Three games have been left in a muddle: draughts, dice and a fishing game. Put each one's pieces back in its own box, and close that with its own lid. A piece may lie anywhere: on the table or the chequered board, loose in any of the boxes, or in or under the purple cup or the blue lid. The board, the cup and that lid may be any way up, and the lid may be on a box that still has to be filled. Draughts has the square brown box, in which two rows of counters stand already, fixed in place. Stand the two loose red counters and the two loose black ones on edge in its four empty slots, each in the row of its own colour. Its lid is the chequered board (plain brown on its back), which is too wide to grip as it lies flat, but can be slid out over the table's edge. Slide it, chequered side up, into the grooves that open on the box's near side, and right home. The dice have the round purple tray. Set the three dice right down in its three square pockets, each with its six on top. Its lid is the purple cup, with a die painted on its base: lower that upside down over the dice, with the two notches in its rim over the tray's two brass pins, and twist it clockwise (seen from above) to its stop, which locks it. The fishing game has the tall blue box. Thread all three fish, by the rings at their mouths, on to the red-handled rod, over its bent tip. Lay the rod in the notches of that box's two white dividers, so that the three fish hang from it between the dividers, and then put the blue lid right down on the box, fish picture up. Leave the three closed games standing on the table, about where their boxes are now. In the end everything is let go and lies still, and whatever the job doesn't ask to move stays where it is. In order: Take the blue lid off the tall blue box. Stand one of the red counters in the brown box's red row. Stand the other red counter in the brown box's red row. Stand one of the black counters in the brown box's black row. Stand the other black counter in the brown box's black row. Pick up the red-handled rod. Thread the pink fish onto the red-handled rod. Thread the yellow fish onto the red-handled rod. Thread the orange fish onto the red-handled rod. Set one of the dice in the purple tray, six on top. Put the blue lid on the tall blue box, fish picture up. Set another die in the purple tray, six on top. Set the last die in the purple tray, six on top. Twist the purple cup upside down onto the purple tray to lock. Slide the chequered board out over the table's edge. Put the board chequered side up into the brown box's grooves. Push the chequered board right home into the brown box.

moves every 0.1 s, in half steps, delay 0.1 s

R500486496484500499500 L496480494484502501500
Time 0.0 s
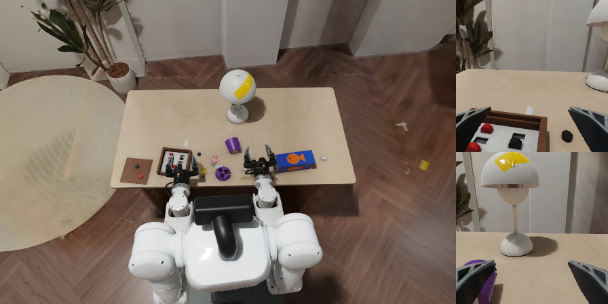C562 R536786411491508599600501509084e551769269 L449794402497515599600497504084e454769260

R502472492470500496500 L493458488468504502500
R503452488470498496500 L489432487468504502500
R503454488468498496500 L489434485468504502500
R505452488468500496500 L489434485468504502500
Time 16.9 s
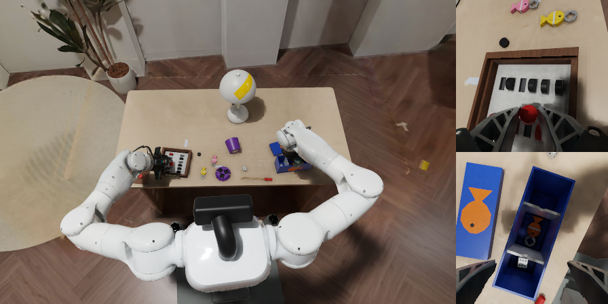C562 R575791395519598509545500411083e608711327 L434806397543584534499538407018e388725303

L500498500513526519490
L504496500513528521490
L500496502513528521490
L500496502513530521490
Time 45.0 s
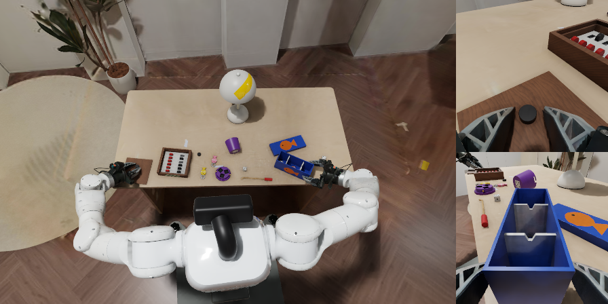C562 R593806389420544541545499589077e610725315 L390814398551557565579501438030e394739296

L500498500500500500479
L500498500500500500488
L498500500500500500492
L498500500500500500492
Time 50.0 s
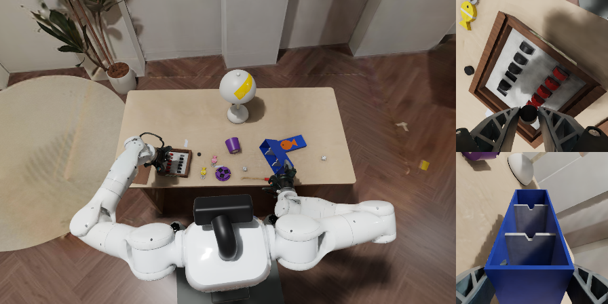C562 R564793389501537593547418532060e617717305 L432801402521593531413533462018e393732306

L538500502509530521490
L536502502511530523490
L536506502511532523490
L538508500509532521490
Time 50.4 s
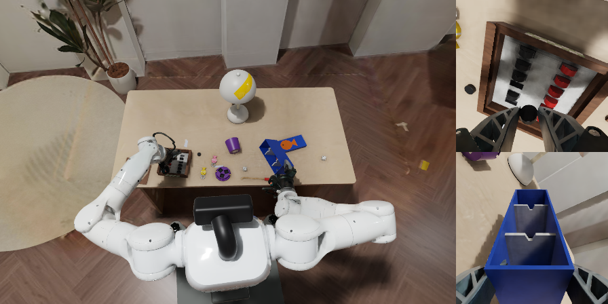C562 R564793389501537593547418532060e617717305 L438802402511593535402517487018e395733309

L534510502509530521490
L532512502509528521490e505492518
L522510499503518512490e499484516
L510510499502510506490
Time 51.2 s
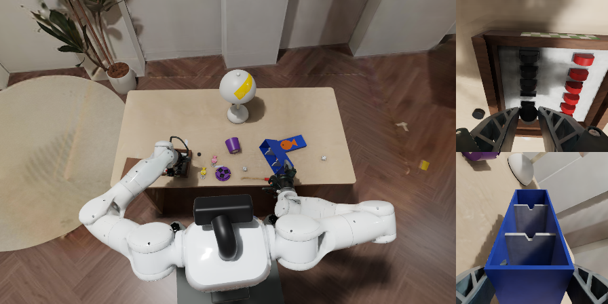C562 R564793389501537593547418532060e617717305 L444806403505592539400502508018e397733313

L504518496502506504490e498486508
L498510500502504504490
L498504500
hold
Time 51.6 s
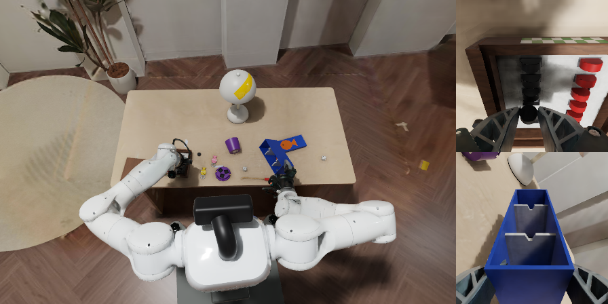C562 R564793389501537593547418532060e617717305 L444809403504592539401499511018e397732314

hold
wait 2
L500506500
L498512500
L500512498
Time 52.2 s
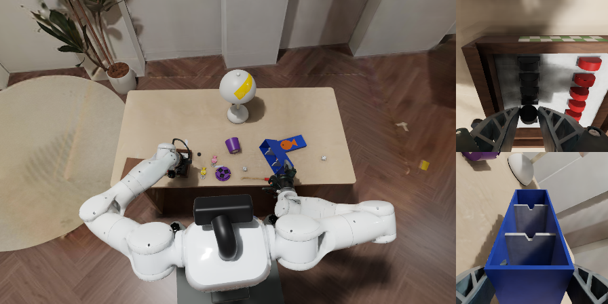C562 R564793389501537593547418532060e617717305 L444809403504592539401499511018e397732314

L500512498
L502512498
L500512498e498490504
L502508500e496488506
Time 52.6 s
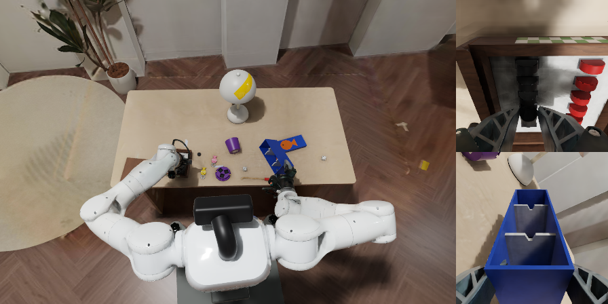C562 R564793389501537593547418532060e617717305 L444811403504592539401500511018e397732315

L498504502502500500490
L496506502504500498490
L496504498520500497490
L498504494532500496490
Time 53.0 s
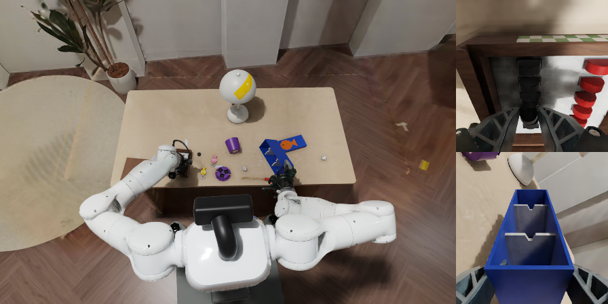C562 R564793389501537593547418532060e617717305 L444811405505588547401500511018e396731314

L501510482518500497490
L503510486
L500506494
L498502496
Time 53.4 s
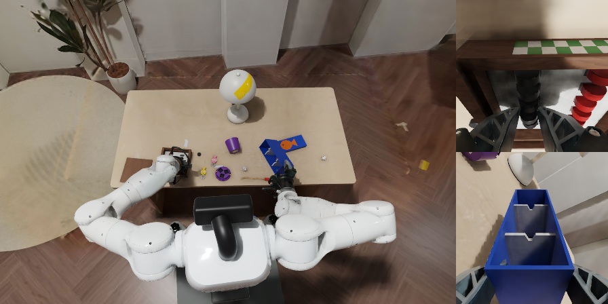C562 R564793389501537593547418532060e617717305 L444812404506584554401500511018e394731310

L500502496
L500502496
hold
L500502498498500500514
L498500498500500500510
L498500500500500500507
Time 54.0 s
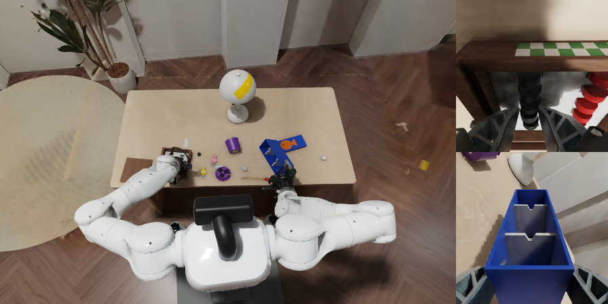C562 R564793389501537593547418532060e617717305 L444812403506584553401500511028e394731309

hold
hold
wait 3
R500500500505498484490 L502472494500498500500
R498498500510496469490 L503446488502494500500
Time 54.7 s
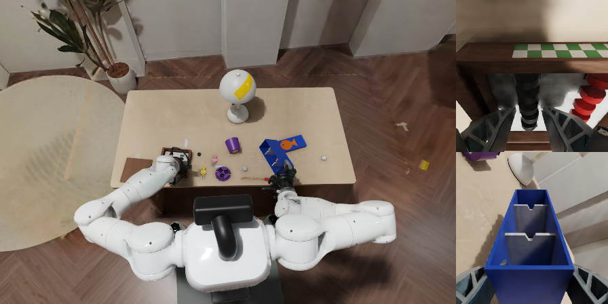C562 R564792390503536593543415531060e616718306 L444812402505585552400500510028e394731310

R496504498508494464490 L526440506506482500500
R496508498508494466490 L551452519506472500500
R500506500505496478490 L553472515504484498500
R498506498503496478490 L549486521504484498500
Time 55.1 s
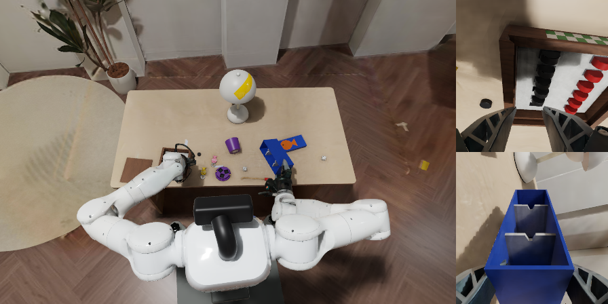C562 R563793389506529595523406527060e614722308 L451803403498584555400500497028e397733313

R500506500506494470490 L550496529504472500500
R498504500505496480490 L553496523504482498500
R500510498507496478490 L545506525504480498500
R500512498510494473490 L538514530504472500500
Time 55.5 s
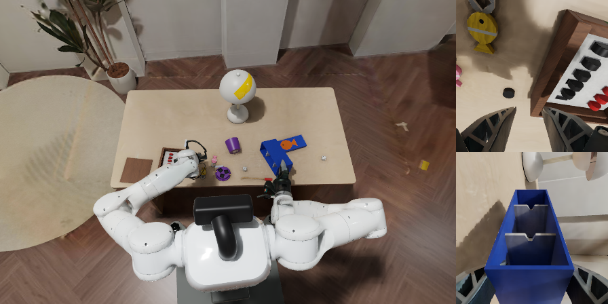C562 R563794390508522597502403522060e613725310 L460804408487582555403500477028e408740321

R500514498507496478490 L547512523502482498500
R502510500507496482490 L523520519502486500500
R500506500507496482490 L507526518502486500500
R500508498505496484490 L509528513500488500500
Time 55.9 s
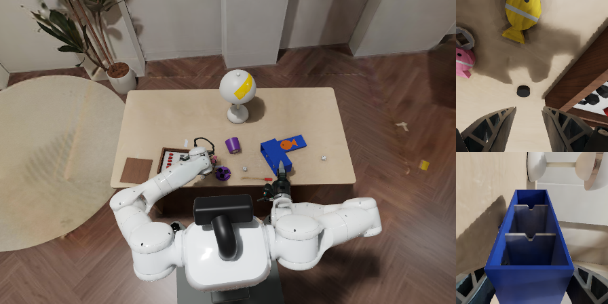C562 R563795390507517598489402517060e611728311 L465807413482582555406501467028e417744326

R498506498505496486490 L505524510500490502500
R500504498505498488490 L506520508500492502500
R500504498502498494490 L502514504
R498506500505496486490 L500506500
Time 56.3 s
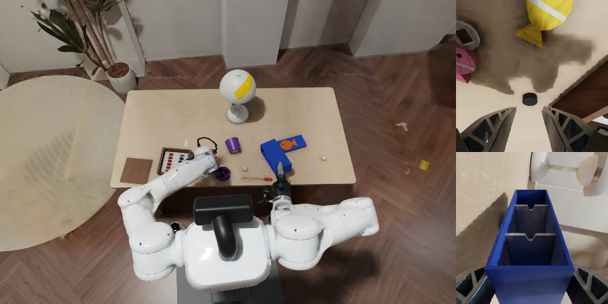C562 R563796389507513599481403514060e609730312 L466811414479581554407500463028e421746327

R500508500509496477490
R498510500511496477490
R500512498509494477490
R500510498507494478490
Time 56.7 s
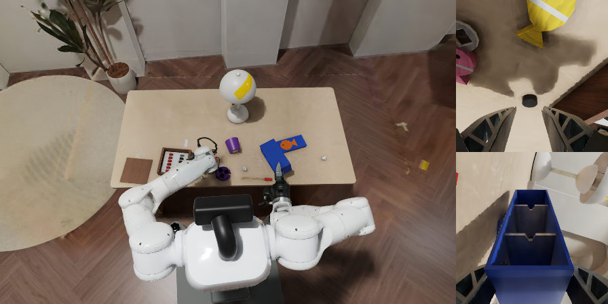C562 R564798389506506600466406507060e607731316 L466811414479581554407500463028e421746327

R498504504507494478490
R496500506507490484490
R502502504502496492490 Le496490506
Le496490506
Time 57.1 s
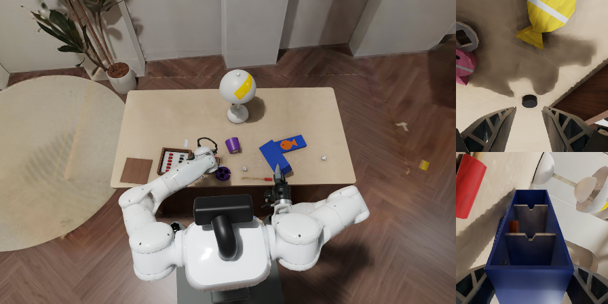C562 R564799389502503600459409503060e604731322 L467811413479582554407500463028e421746327

L496496504
L498498502
hold
R500498502504494494490 L500498502
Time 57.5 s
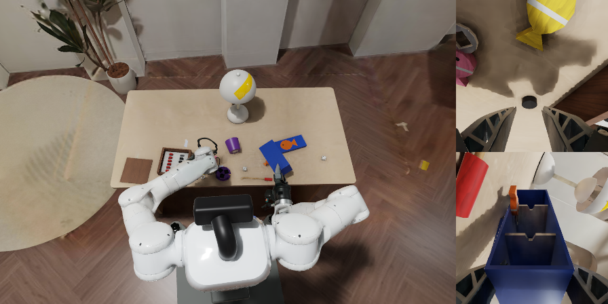C562 R564799389502503600459409503060e604731322 L466811414479581554407500463028e421745328

R500498502502494494490
hold
hold
hold
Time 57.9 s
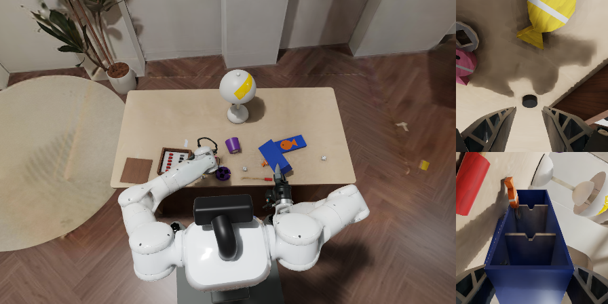C562 R564798390499501600456410501060e604730322 L466811414479581554407500463028e421745328

hold
R504502500504494492490 L498500502502498498500
R504500500504494492490
hold
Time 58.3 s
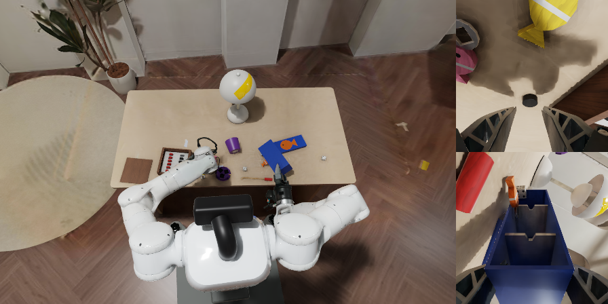C562 R564799390497500600453412499060e604730322 L466811414479581554407501462028e420745328

hold
hold
hold
hold
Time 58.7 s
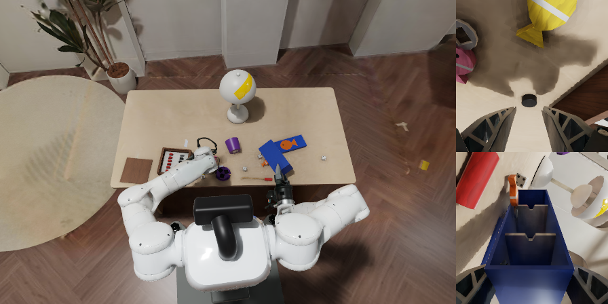C562 R564798390497499600453412498060e604730322 L466811414479581554407501462028e420745328

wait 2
R510498503
R520496503
R530492506
R530490506e522486473
R530488508e524488469
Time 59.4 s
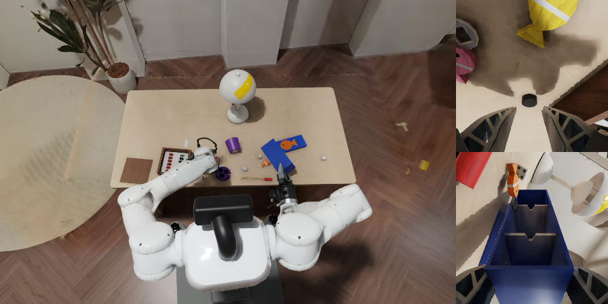C562 R568797391495499600453412497060e606728321 L466811414479581555407501462028e420745328

R532492504
R522494503
R516494503
R514494503
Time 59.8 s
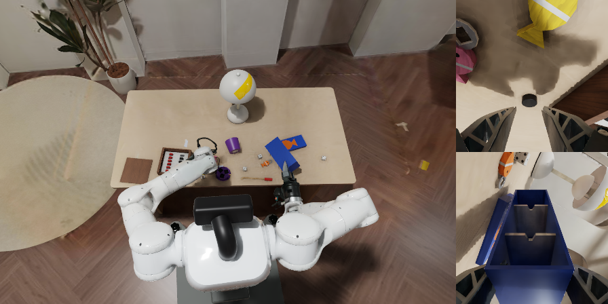C562 R573795392496499600453412498060e609726317 L466811414479581555407501462028e420745328

R514496503e511496479
R516496503e513498477
R520496501
R510498501
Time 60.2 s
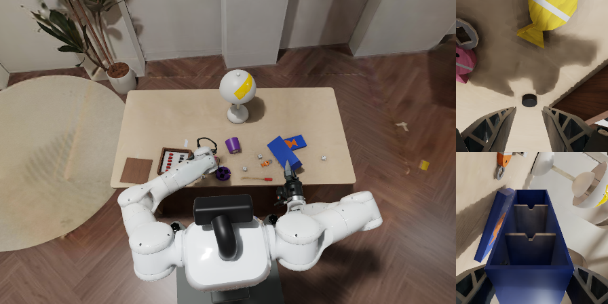C562 R575794392496499600453412498060e611725315 L466811414479581555407501462028e420745328

hold
hold
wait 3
L500508502
L498514504
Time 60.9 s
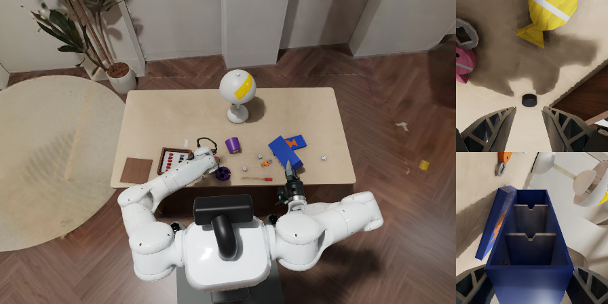C562 R576794392497500600453412498060e611724315 L466811415479581555407502462028e421745328

L498518504498502502500
L500516502
L502514502
L500514502
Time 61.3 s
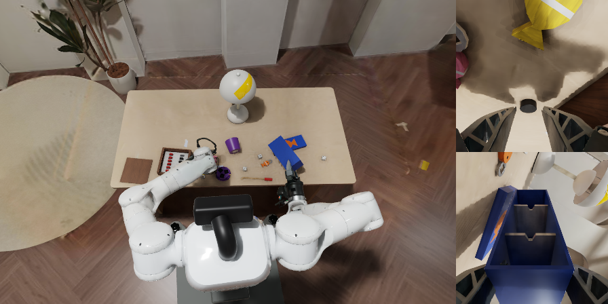C562 R576794392497500600453412498060e611724315 L465814416479581555407501463028e421745328

L502516502
L500510500
L502504498
L502502498
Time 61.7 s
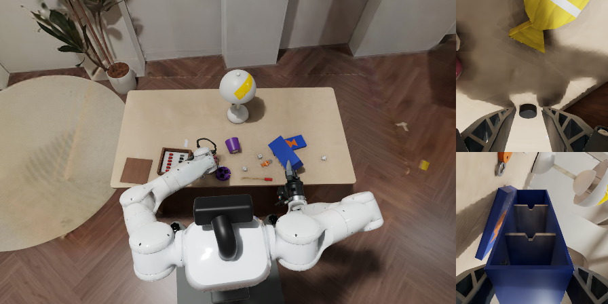C562 R576794392497500600453412498060e611724315 L465815416479581554407501463028e422746328

L502502498
L502502498
hold
L502502498500500500481
L500500498500500500481
L500500500500500500490
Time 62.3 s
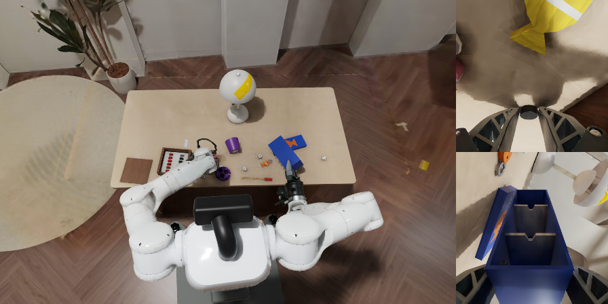C562 R576794392497500600453412498060e611724314 L466815416479581554407501463018e422746328

L500500500500500500492
L500500500500500500492
L500500500500500500492
R502486500494500508490 L500478500500494496490
R502470500487498515490 L500456500500490492490
R504466500483496523490 L500456504503482484490
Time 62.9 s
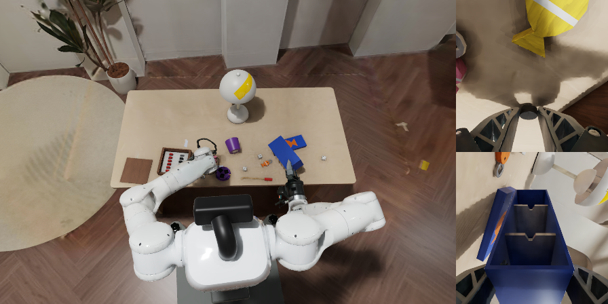C562 R576791392495506600460408504060e614718311 L466811415480582553409504458018e421746328

R504474500478496529490 L496468508505472476490
R510478499476498529490 L496478504506468474490
R512478499476498527490 L494482500504468474490
R516480499478496529490 L494484500504470474490
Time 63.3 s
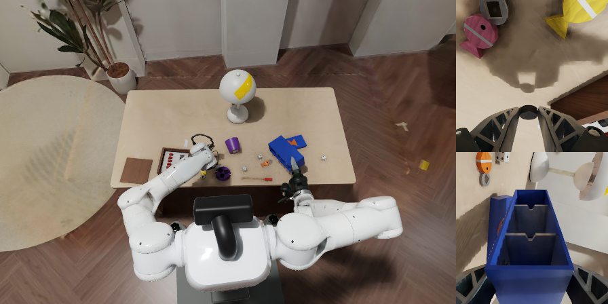C562 R577788391489523597480404521060e619708302 L466807415483584551423521440018e420747326

R518482499478496529490 L490482499504470474490
R522488499478498527490 L490484499504470474490
R522488501480498527490 L490484501506468474490e487498491
R524492501478498529490 L488484499504468474490e487498491
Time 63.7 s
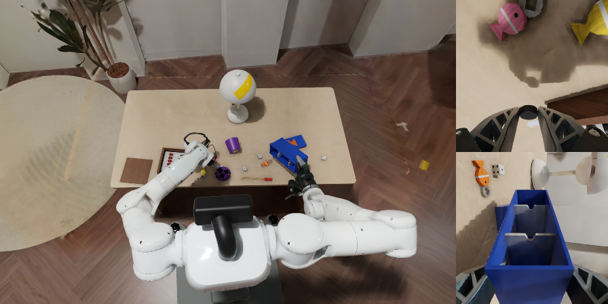C562 R580787391481535592497406535060e621703291 L464805415487586550441534427018e419748324

R526496502478498529490 L486482501505470476490
R528498502478498527490 L486484501506470474490
R526502502478498527490 L486488499504470474490
R526502502478498527490 L484486501504468474490
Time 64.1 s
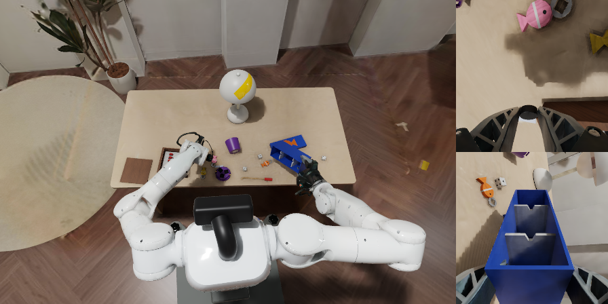C562 R585787390469546583517417553060e621700284 L462802414492586550468545417018e417749320

R524504501478496527490 L486486501506468474490
R524506501478496527490 L484490499505470476490e487504483
R524510501476498527490 L482492499504470474490e487504483
R520512503476498529490 L480490501503470476490
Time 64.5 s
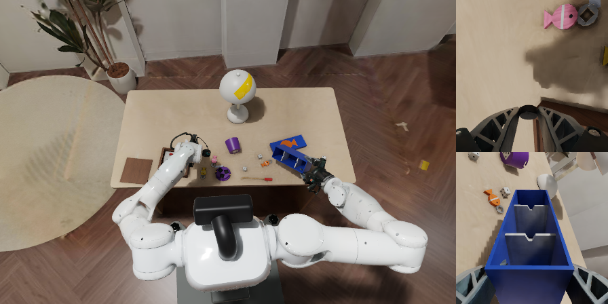C562 R588789389456552573531433567060e621701286 L459800414497586551496551414018e416751317

R518512503478496529490 L480490499504468474490
R518516501478496527490 L482492499506468474490
R518518501476498527490 L482494499506468474490
R516522499474496527490 L486496497504470474490
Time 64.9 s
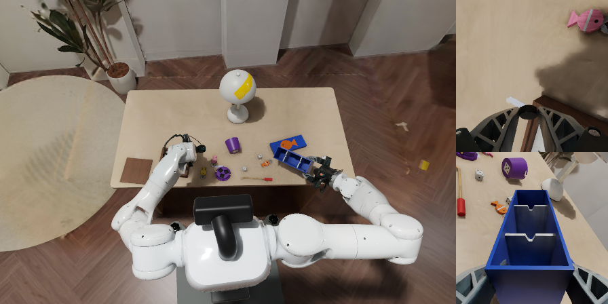C562 R591791389444553564541450577060e621702292 L456799414500585553521552417018e417754312

R514524499476496527490 L484496499504470474490
R512526499476496527490 L482496499504470474490e534536466
R512528495474496527490 L482498497504468474490e542540462
R510528497474496527490 L484502495504468472490
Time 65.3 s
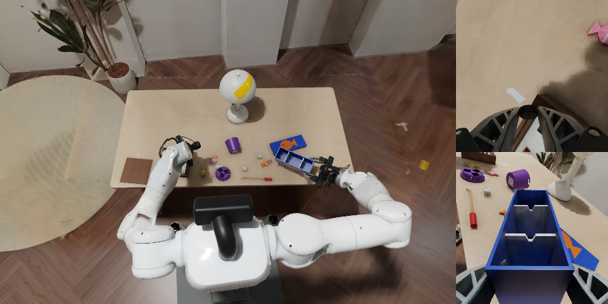C562 R592795389431549553546474585060e619707303 L453799413503583555548547426018e421760306

R510528497474496527490 L482502499506468474490
R506532496477496523490e475558549 L482504499504468474490
R506536496479496521490e470570540 L484504497504468472490e562532472
R506540498487500513490 L482504497504468474490e574530470
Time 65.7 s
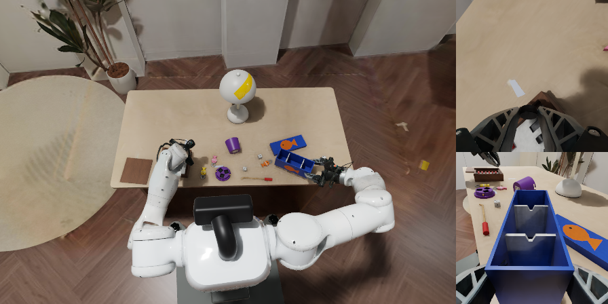C562 R593800388420543542545498589060e613716314 L450799413506580559573537442018e432766300

R504548498 L486510495504468472490
R504530496 L484510499504468474490
R500512498 L484512497504468474490
L486514497504468474490e585510487
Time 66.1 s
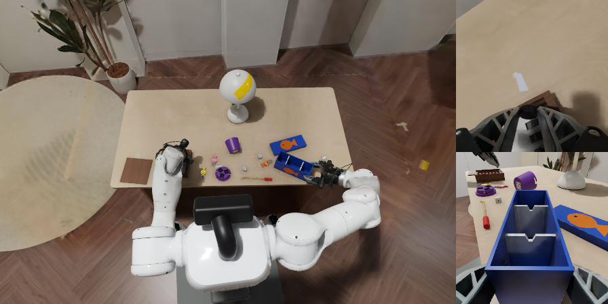C562 R593805388420543541545500589060e610723317 L448801413507578562588525459018e445770296

L488516495504466474490e595506492
L494516498504466472490
Re502502494 L492512498501480484490e538498498
L494512498501482484490
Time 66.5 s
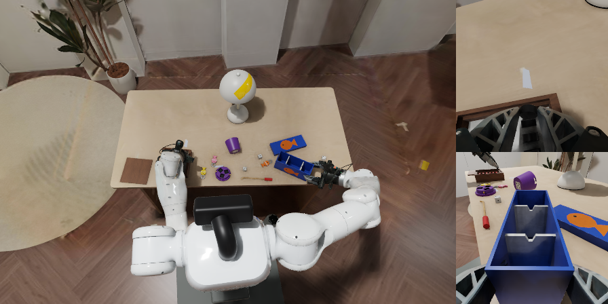C562 R593805388420543541545500589060e610723317 L447804413507575565597511477018e458770295

Re502500496 L494508500501486488490e522498499
L498514498500490492490
Re502498496 L494508500e500500498
L498512498500496496490
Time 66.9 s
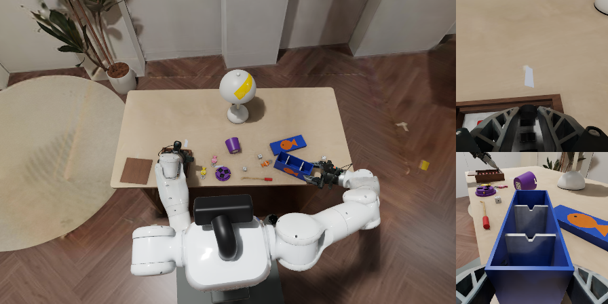C562 R593805388420543541546500589060e610723317 L446805413507574567599505485018e462770295

Re502500496 L494508500e494502498
L496512498500494496490
Re502498498 L494508500e496502498
L498512498500494496490
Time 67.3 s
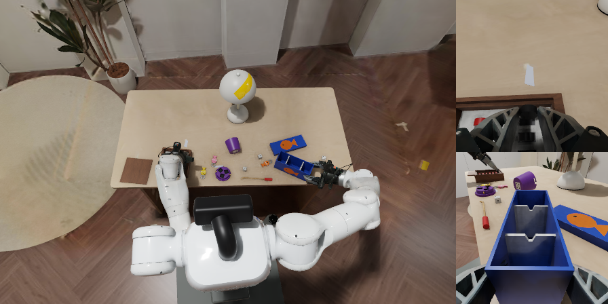C562 R593805388420543541546500589060e610723316 L446807413506574567599502488018e462770294

Re502498498 L494508500e494502498
L498510498500496496490
Re502498498 L496506498e496500500
L496508498
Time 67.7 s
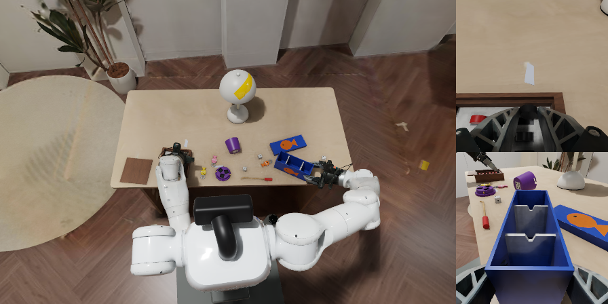C562 R593805388420543541546500589060e610723316 L446808412507573568600500490018e462770293

L496504500
L496504500
L496502500
hold
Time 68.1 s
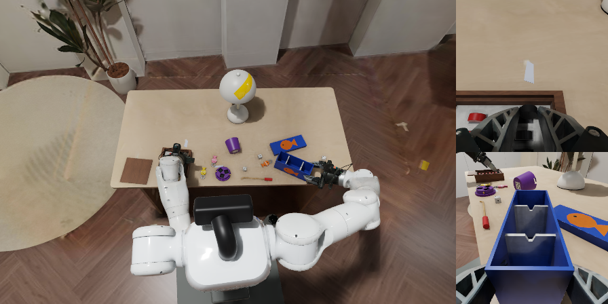C562 R593805388420543541546500589060e610723316 L446809412506573568600501490018e462770293

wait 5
L496506498
L492510496
L492510496
L496510498
Re502498498 L500506498e500500502
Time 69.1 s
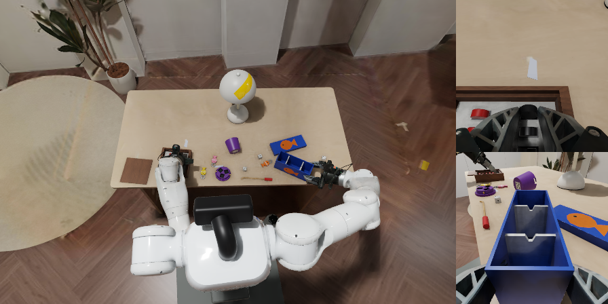C562 R593805388420543541546500589060e610723316 L445811412506573568600501490018e461770292

L500508498
L500506502
L502504502
Re502498498 Le500500504
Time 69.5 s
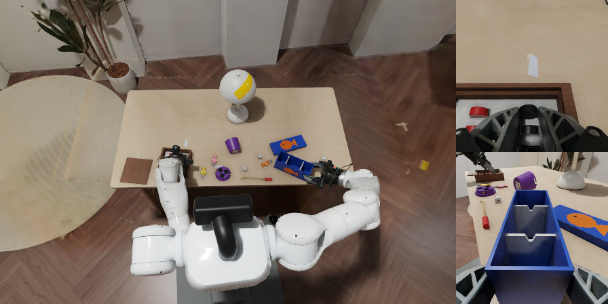C562 R593805388420543541546500589060e611723316 L445812412506573568600501490018e461771292

L502502502
L502504502502500498490
Re502498500 L502504502e500500498
Re502498500 Le492502498
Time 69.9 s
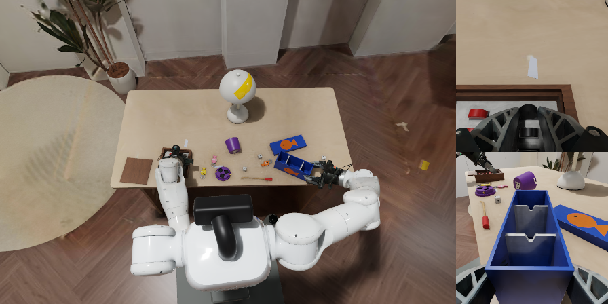C562 R593805388420543541546500589060e611723316 L445812412507573568600500490018e462771291

L502500498516500497490
Re502498498 L502500498516500499490e502504472
L501508490518498497490
L500500498516500499490
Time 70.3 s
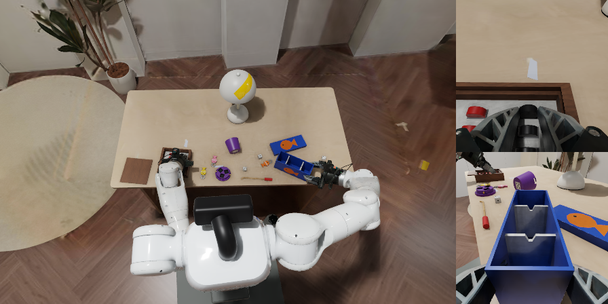C562 R593805388420543541546500589060e611723316 L445811413507564577600500490018e462771288

L498508492
hold
hold
L502498500500500500514
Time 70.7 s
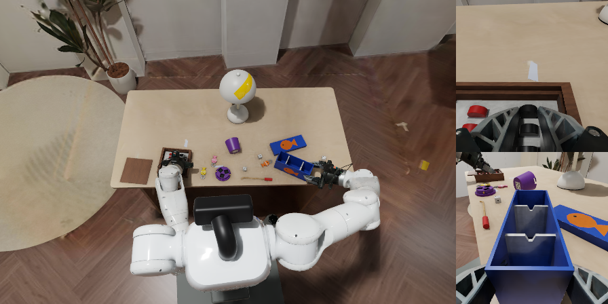C562 R593805388420543541546500589060e611723316 L445812412507562578600500490018e462771286

L502496500500500500507
hold
hold
hold
